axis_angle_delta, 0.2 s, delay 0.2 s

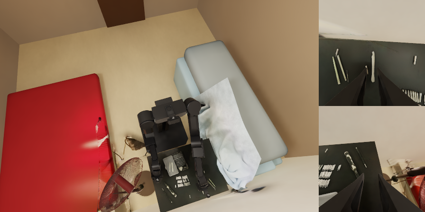R 492 -245 91, 81 -11 -58, -16 -99 -3, 33. L 660 120 46, 46 6 -88, 5 -100 -5, 24. Camera 384 -202 1591, -37 11 -92, 30 96 0

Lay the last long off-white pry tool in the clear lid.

right position: 0.0 0.0 0.0; gripper: 3.3
left position: -0.1 0.1 -1.6; rotation: -0.23 0.92 0.31 0.4; gripper: 2.5
